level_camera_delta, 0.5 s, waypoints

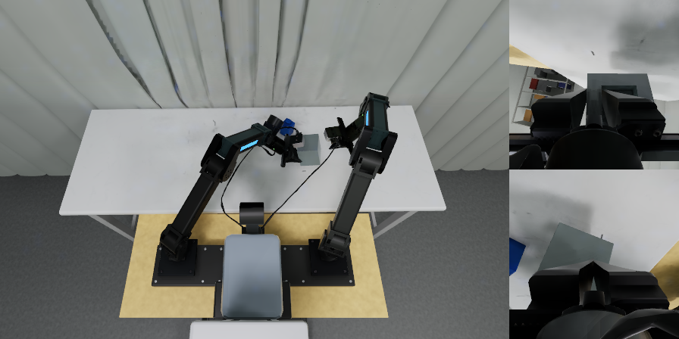R 297 943 578, -49 87 -8, 17 1 -99, 0. L 175 1009 566, 81 54 -24, 17 17 97, 21. Camera 1081, -1 89 46, 100 1 0

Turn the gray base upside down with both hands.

R494511494498496500500 L513512496517516493479
